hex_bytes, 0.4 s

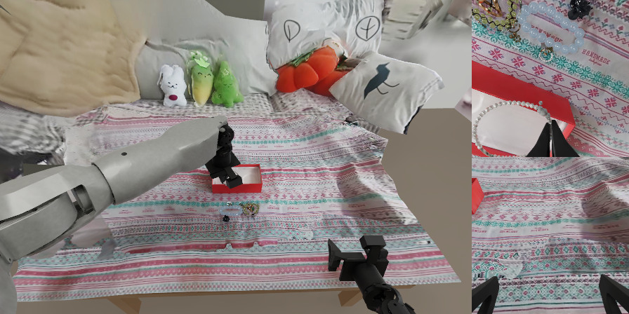R 306 612 287, -1 35 94, 100 1 0, 89. L -44 616 513, -1 100 0, -89 -1 -46, 2. Base. Camera 720, 0 70 71, 100 -1 0

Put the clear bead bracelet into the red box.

80080080080080080002465F6A98378367DA815FFF800800800
